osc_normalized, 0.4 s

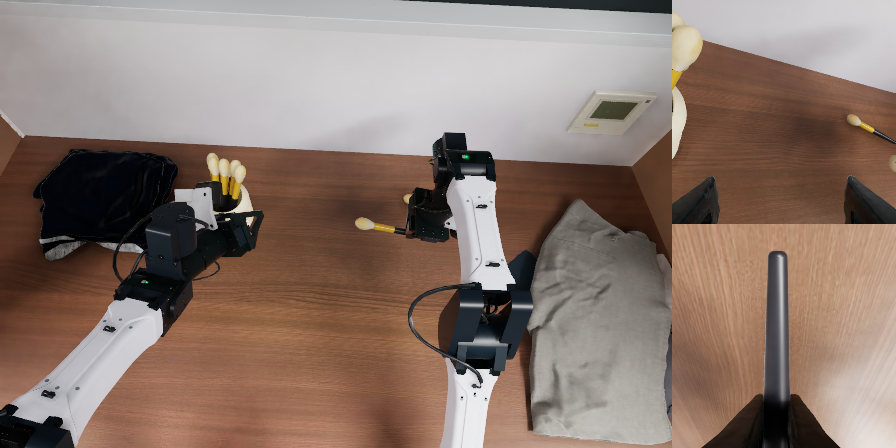R 478 -199 118, 3 24 -97, -100 0 -3, 11. L 442 126 209, 80 -40 -45, -16 -86 49, 60. Camera 65 -45 903, 47 0 -88, 5 -100 2

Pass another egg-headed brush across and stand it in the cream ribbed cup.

[-0.074, 0.351, 0.070, 0.186, 0.013, 0.057, 1.00, -0.151, -0.283, -0.018, -0.275, -0.037, -0.004, -0.41]
